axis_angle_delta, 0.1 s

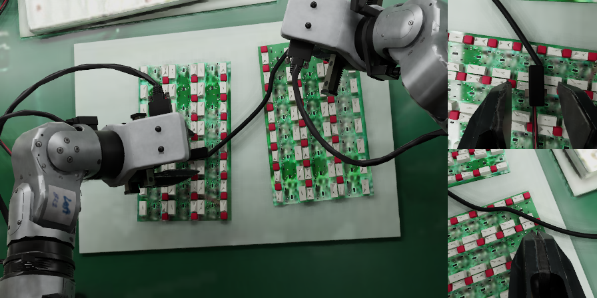R 356 27 45, 25 62 -74, 92 -39 -1, 0. L 270 181 23, 1 -57 -82, -100 0 -1, 37. Camera 139 -28 873, 15 19 -97, -14 -97 -21

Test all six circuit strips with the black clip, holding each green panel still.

right position: 0.0 0.0 0.0; rotation: 0.82 -0.40 0.41 0.1
left position: 0.0 -0.2 0.1; rotation: 0.31 0.93 0.20 0.4; gripper: 3.5
